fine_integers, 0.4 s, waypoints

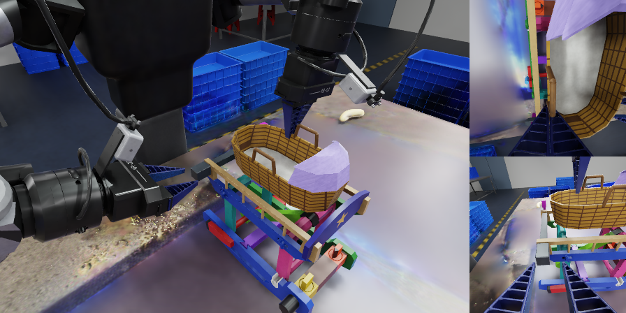R 369 -141 214, -3 97 -24, 100 2 -4, 40. L 444 45 267, 1 -17 -99, 3 -98 17, 3. Camera 720 -321 550, -61 51 -60, 64 77 0
36902,-14059,21397,-13859,-13695,-10300,4047,44369,4473,26679,29689,484,55,307

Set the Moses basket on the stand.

36907,-14085,21351,-13879,-13763,-10310,4070,44241,4319,25879,29604,449,8,0
